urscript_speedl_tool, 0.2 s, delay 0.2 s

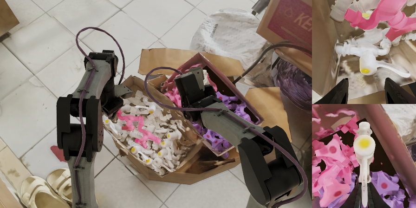R 173 843 432, 32 69 65, 89 -45 5, 6. L -163 904 377, -6 97 -25, 71 -13 -69, 39. Camera 1299, 1 91 42, 100 -1 0

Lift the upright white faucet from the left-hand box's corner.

speedl(in_tool([-0.030, -0.021, 0.051, 0.00, 0.00, 0.00]), a=5) # right
rq_move(255) # right
speedl(in_tool([-0.008, 0.003, 0.067, 0.00, 0.01, 0.03]), a=5) # left
rq_move(145) # left
